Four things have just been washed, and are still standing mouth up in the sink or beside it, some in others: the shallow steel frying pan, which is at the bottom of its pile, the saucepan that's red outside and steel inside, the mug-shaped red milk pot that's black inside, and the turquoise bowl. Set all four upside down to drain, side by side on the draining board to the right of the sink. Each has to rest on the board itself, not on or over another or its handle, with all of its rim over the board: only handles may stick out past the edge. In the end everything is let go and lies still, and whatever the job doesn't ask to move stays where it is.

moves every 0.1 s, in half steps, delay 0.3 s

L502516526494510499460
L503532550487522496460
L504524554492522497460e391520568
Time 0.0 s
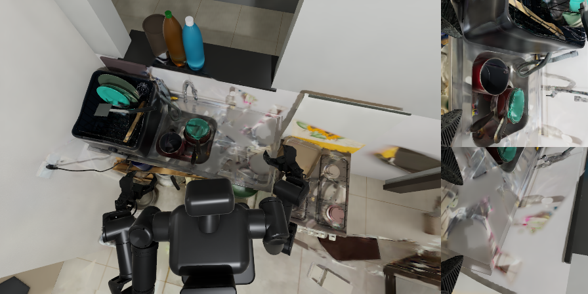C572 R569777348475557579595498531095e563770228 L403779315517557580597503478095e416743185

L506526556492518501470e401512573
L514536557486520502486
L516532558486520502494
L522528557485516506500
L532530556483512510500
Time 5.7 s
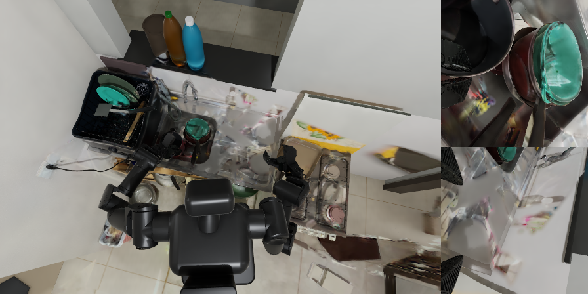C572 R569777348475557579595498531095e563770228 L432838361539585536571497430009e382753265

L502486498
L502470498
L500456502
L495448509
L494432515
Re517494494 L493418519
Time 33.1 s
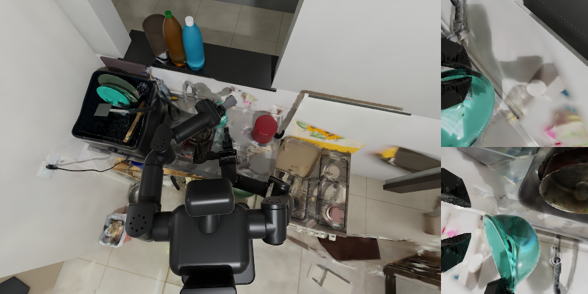C572 R508807385497539592483409538039e569765278 L491788418499571570560557443010e440715319

R493518537
R488512530
R491510523
R492508515
R496506513
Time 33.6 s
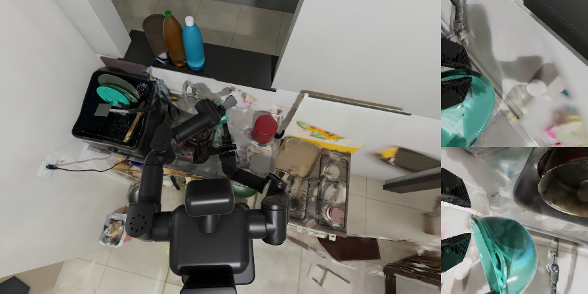C572 R506813396494538592481409536039e564765281 L491788418499571570560557443010e440715319

R493506511
R495504511
R495504509
R495504509
R495506509
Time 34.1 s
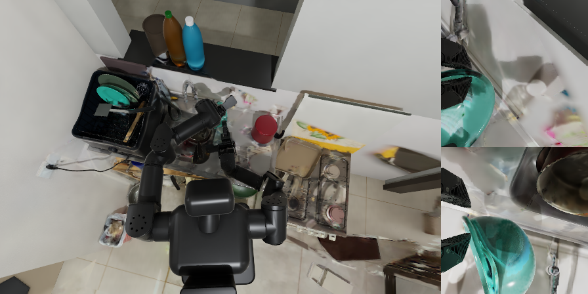C572 R505815400494538592481409536039e561765283 L491788418499571570560557443010e440715319

R495504509
R497502505500500500460
R498500502500500500460
R498500500500500500471
R500502498500500500489
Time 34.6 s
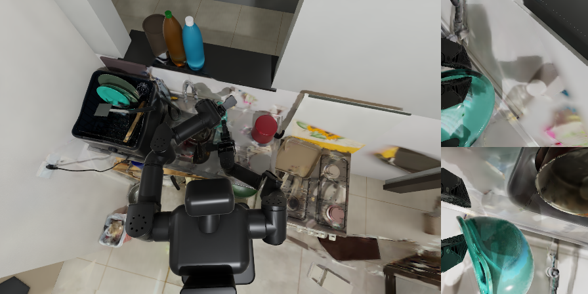C572 R504816402494538592481409536034e559765284 L491788418499571570560557443010e440715319

R500502498500500500489
R500502498500500500489
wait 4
L500500500500500500536
L500500500500500500536
L500500500500500500529
L500500500500500500512
hold
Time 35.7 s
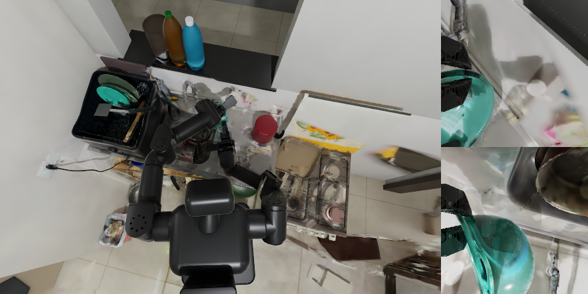C572 R504816402495537593481409536012e559765285 L491788418499571570560557443024e441715319

hold
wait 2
L510488486
L519474475
L531460465
L533452461
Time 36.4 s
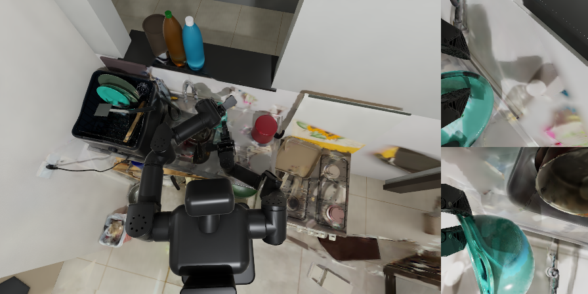C572 R504816402495538593481409536012e559765284 L492787418498571570560557444044e440715319

L525468474
L517476477
L512474470498498498500
L495480466497494490500
L471490466496490484500
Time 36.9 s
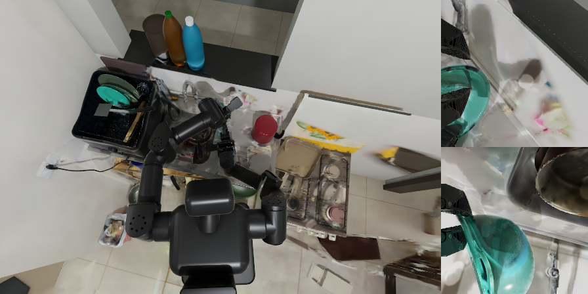C572 R504816402495537593481409536012e559765285 L498778410499571571560557444044e439714319

L453502468495486482500e427520496
Re505494509 L455506470495486482500e428516494
Re505494509 L450508475496488486500
R501494504 L452510475496488484500
L452512476496486484500
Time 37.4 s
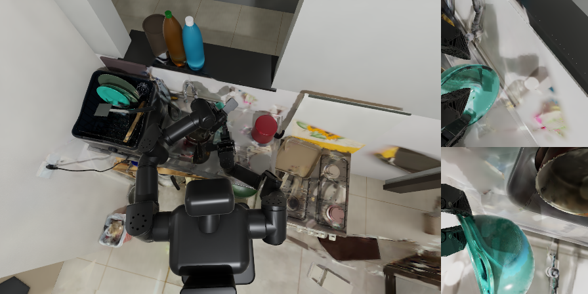C572 R504816401495538592481409536012e559765285 L493774402501573569570549448044e429717319

L452516476496486484500
R502502498494500515490 L454520478498486484500
R499500496488500530490 L452524478498484484500
R504496497487502536490 L455530480498486486500
R503496495489502536490 L455534484498486486500
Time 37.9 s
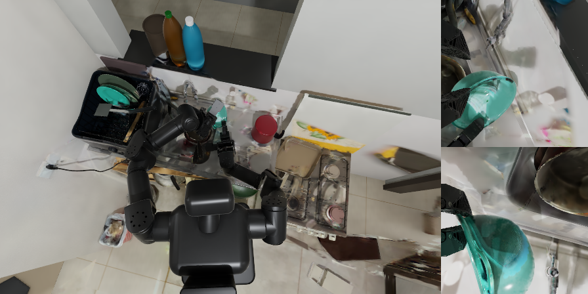C572 R503816402493538592483409537012e559764285 L481776397502574567582537457044e414724314

R503498493489502536490 L460538486498486488500
R505500491487502536490 L460542488501486490500
R505498491487502534490 L464544491501486490500
R505496491487502534490 L465548493501486490500
R503496490487500536490 L467548495501486492500
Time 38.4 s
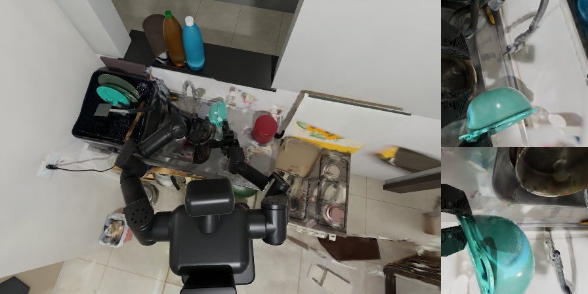C572 R503816400480544587512413547012e566765281 L469782393502574568591526468044e403732307

R505496489487500536490 L467550493499486492500
R507496489487502534490 L469550494501486492500
R504494487487502534490 L467550499501486494500e494536469
R502492486487500534490 L471552494499486496500e500536472
R502494486487500534490 L471552496499486494500
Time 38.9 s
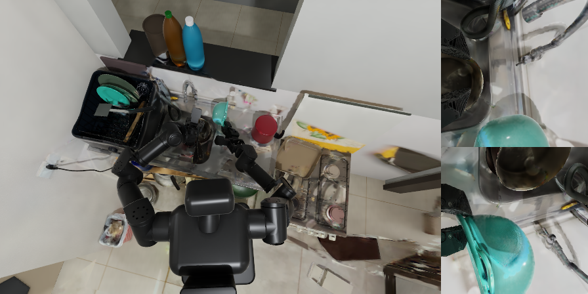C572 R502814398465546582539428557012e571765275 L461793393499572569596519481044e397739300

R502492486487502536490 L471550494499486494500
R504494483485502536490 L465548493497482494500
R503494481485500534490 L460546491495482495500
R502494484487500534490 L460544491495482497500
R502492484487502534490 L459544494495482497500
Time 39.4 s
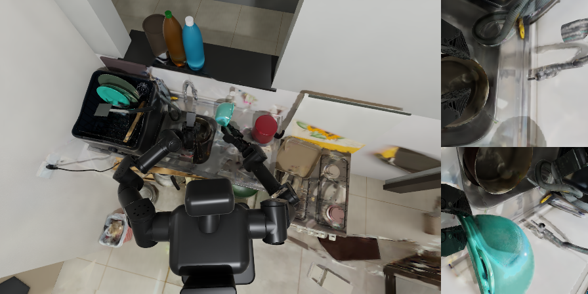C572 R502811394451542577559451564012e574766270 L453804393494571570599514494044e396746294

R501492482485502534490 L463546493495482497500
R499490482487500536490 L474550500496488499500
R499490482487500536490 L482552505496494499500
R499494480485502536490 L489554510e521520495
R497490482485502536490 L490556512e523520495
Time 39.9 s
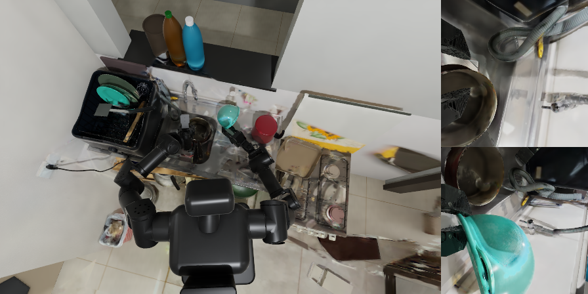C572 R502808390438533572570481569012e574767265 L444814393486574566599511510044e396749290

R498496488491500520490 L498536500
R499496490493500519490 L497514496
R498492484488500532490
R500512484486502532490
R498524486490502526490
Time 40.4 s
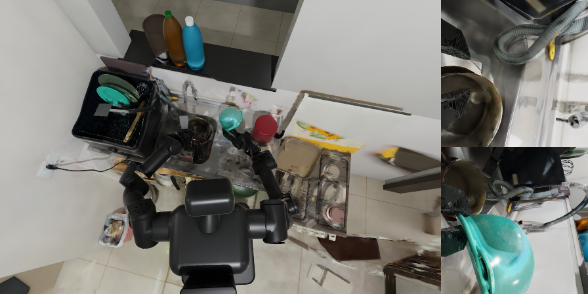C572 R502806386431523569572507569012e572769261 L441824395485575565599510512044e400753290

R497520490492500515490
R498516498497500507490
R498512502
R496514501
R494510501
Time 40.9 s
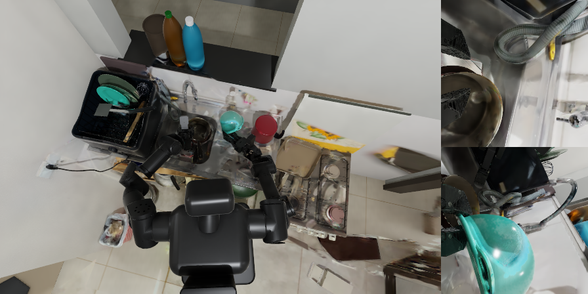C572 R503809383428514567568527568012e568771259 L441824395485575565599510511044e400753290

R494508501e508496511
R494506501e510494513
R496510501
R496510501
R496506499
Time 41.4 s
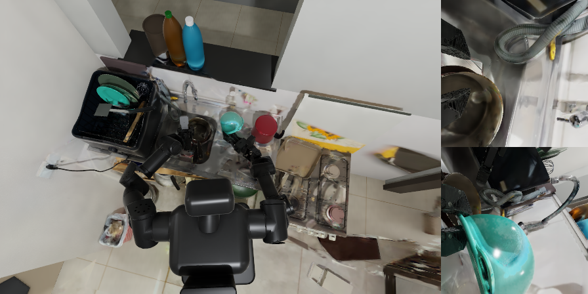C572 R503812383428513568568528567012e568771261 L441825395485575565599510511044e400753289

R494500499
R494498501
R494498501
R494498499
R494498499
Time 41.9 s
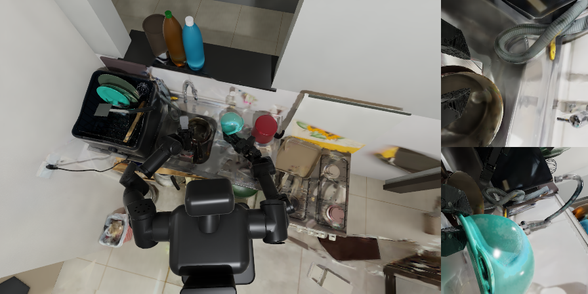C572 R503814383428514568568527568012e568770262 L441825395485575565599510511044e400753289

R496498501
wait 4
L497524508505504503500
L494542513507506505500
L494544501
R500510500 L495534505
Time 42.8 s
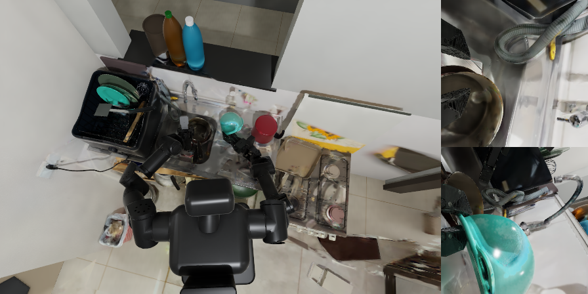C572 R502814383428513568568528568012e568770262 L441825396485574566599510511044e401753290

R502518498 L495528511
R502520498 L493524509
R502516500e504496512 L495518509
R500510500e508496511 L495512507
R504510499 L497510505
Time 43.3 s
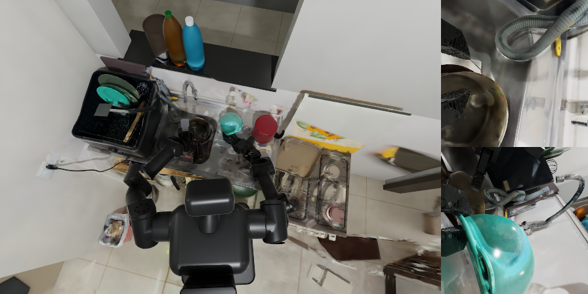C572 R502816383427513568568528568012e567771263 L440834398485573567599512509044e404755290

R504508501 L497508507
R502510502 L499506504
R500508500 L499506504
R500506500 L499506504
R500506500 L499506504
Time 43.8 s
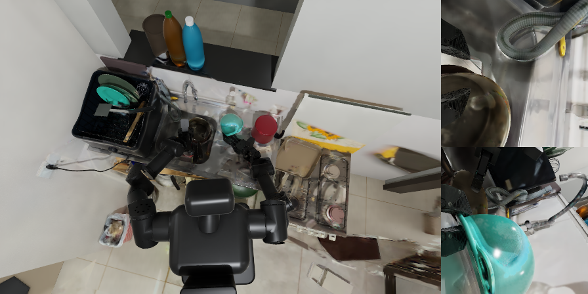C572 R503818383428513568568528568012e567770264 L439838399485573567599512509044e406755290

R500508500 L499504506
R500506500500500500517e507496509 L499500504500502500460
R500502500500500500517e509496507 L500498502500502500460
R502502500500498498514 L496498503500500500466
R504504499498500500506 L496498503500500500485
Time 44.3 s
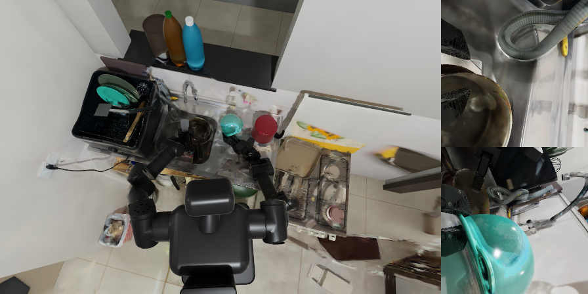C572 R502820383428513568568528568012e566770265 L439840400485573567599512509039e407755291

R504504499 L494500501500500502491
R504504499 L496500501500500502491
L496500501500500502491
L496500501
hold
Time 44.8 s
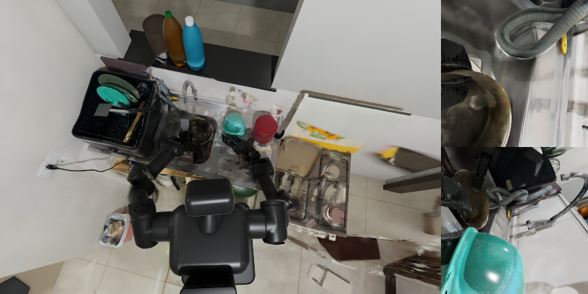C572 R502820383427513567568529568027e567770266 L439840400486573567599511508010e407755291

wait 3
R500518500503498490500 L500490500
R500536500503498479500 L500478502
R498544500503496475500 L505462507
R498542500503496477500 L510450513
R514522488502498488500 L515442518
R526504472 L517440520503500495492
